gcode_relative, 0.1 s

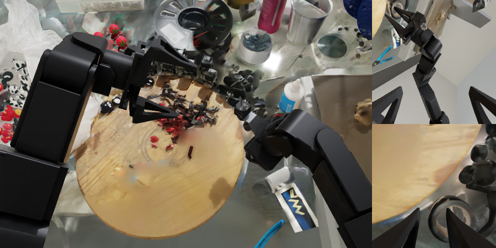R 502 -84 21, 21 27 -94, 78 -63 -1, 36. L 491 78 259, -10 -95 -31, 49 -31 81, 91. Camera 100 48 820, 50 3 -86, 5 -100 0

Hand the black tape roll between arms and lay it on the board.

T2 G91 G1 X0.0 Y0.0 Z0.0 A0.0 B0.0 C0.0 S91.7
